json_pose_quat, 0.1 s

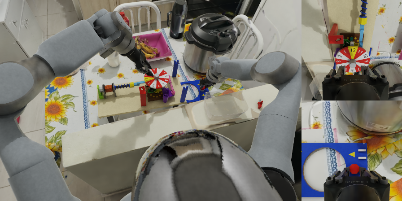R 611 -431 26, 27 -3 -96, -9 -100 0, 26. L 559 -93 338, -1 -49 -87, 100 -4 1, 42. Camera 4 48 1019, 51 -13 -85, -25 -97 0
{"right": {"position": [0.611, -0.431, 0.026], "rotation": [0.007, 0.989, -0.044, 0.139], "gripper": 0.026}, "left": {"position": [0.559, -0.093, 0.338], "rotation": [0.181, 0.699, 0.668, -0.181], "gripper": 0.042}}

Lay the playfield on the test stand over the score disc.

{"right": {"position": [0.611, -0.432, 0.052], "gripper": 0.000}, "left": {"position": [0.559, -0.093, 0.339], "rotation": [0.182, 0.699, 0.668, -0.181]}}
